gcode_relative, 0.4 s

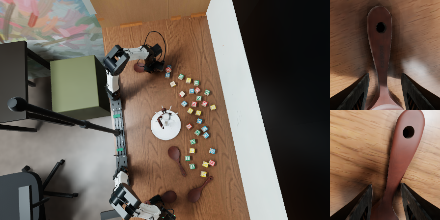R 194 -470 14, -9 -1 -100, -33 94 2, 41. L 277 424 14, 3 -4 -100, -33 -94 3, 49. Camera 299 -120 1261, 3 18 -98, 99 -15 0

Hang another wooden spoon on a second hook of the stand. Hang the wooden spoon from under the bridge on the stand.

T1 G91 G1 X-0.2 Y1.2 Z-1.0 A0.3 B0.1 C0.1 S40.2
T2 G91 G1 X0.0 Y-0.4 Z-0.3 A0.5 B0.1 C-0.1 S49.7
